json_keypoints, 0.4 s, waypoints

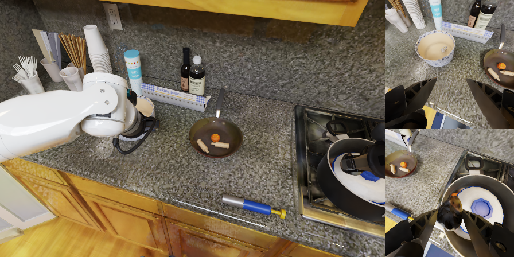R 506 -353 181, 47 15 -87, 30 -95 0, 42. L 514 248 168, 56 13 -82, 21 -98 -1, 65. Camera 87 -15 668, 68 15 -72, 21 -98 0
{"right": {"points": [449.6, -371.0, 285.2, 496.5, -323.1, 180.9, 515.3, -382.5, 180.7]}, "left": {"points": [446.8, 233.1, 266.0, 522.7, 206.7, 167.3, 504.9, 289.5, 167.8]}}

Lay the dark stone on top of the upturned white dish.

{"right": {"points": [449.3, -449.5, 288.8, 504.0, -421.6, 185.2, 510.0, -440.7, 185.2]}, "left": {"points": [446.8, 232.7, 266.0, 522.7, 206.3, 167.2, 504.8, 289.4, 167.8]}}
